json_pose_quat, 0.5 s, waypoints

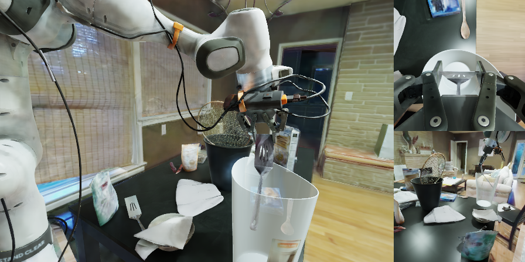R 552 -358 403, 40 -3 -92, 22 -97 13, 53. Camera 9 -604 547, 70 68 -21, 70 -71 2
{"arm": {"position": [0.552, -0.358, 0.403], "rotation": [0.042, 0.971, 0.122, 0.202], "gripper": 0.053}}

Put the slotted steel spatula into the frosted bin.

{"arm": {"position": [0.512, -0.414, 0.329], "rotation": [0.001, 0.947, 0.039, 0.319], "gripper": 0.013}}
